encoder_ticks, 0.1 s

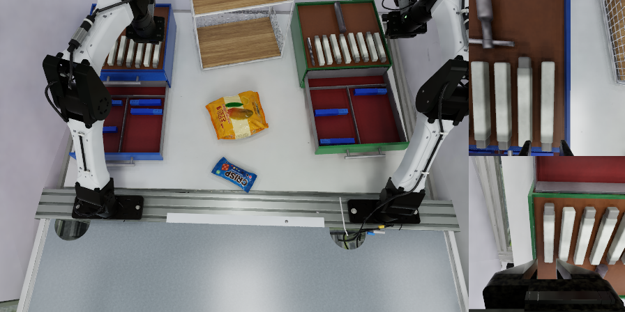R joints -6 128 129 -69 -3 -10, 515 -440 179, 36 2 -93, -9 100 -1, 23. L joints -16 124 123 -70 -10 -13, 482 290 185, 35 8 -93, -1 -100 -9, 22. Camera -162 28 898, 35 1 -94, 1 -100 0
1984,3505,3517,1259,2013,1936,23,1866,3461,3447,1256,1938,1900,22

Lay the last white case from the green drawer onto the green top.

1994,3386,3330,1282,2016,1946,22,1879,3349,3267,1291,1962,1908,22
